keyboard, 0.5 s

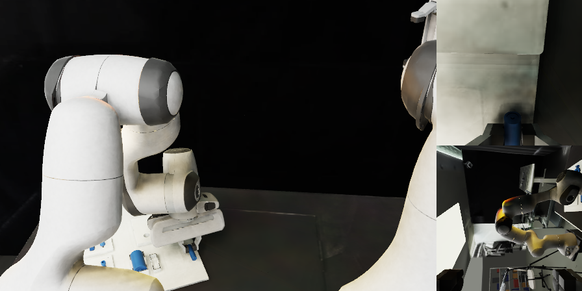R 370 265 775, -92 11 -37, 10 99 4, 78. L -76 858 816, 9 97 -24, 93 0 36, 13. Camera 880, 0 54 84, 100 0 0

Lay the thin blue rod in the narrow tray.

L> r9 x7
